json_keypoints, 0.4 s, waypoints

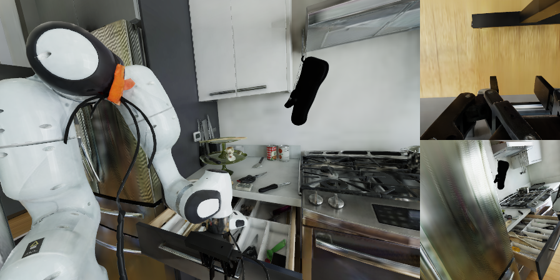R 269 -192 -94, -16 0 -99, 4 100 -1, 44. Camera -130 -414 431, 87 46 -17, 45 -89 -9
{"arm": {"points": [287.8, -192.3, 24.3, 267.6, -224.6, -94.0, 270.3, -160.4, -94.5]}}

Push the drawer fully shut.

{"arm": {"points": [325.2, -187.4, 24.3, 309.8, -218.5, -94.8, 312.3, -155.0, -94.8]}}
